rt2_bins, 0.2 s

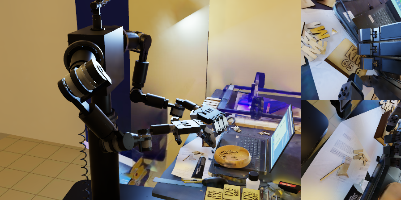R 427 105 34, -4 6 -100, -99 15 4, 114, tips -112 -40 144, -161 -173 130, -136 -195 131, -110 -215 122. L 526 170 39, 4 6 -100, 100 -8 3, 16, tips -111 70 127, -94 93 120, -68 108 120, -46 127 114. Base. Camera 568 -1561 885, -19 92 -34, 98 21 0

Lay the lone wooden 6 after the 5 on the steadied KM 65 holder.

0 128 128 128 128 128 128 0 128 128 128 128 128 128 128 128 128 128 128 128 128 128 127 128 128 128 221 128 128 128 128 128 128 128 128 128 128 128 128 128 128 128
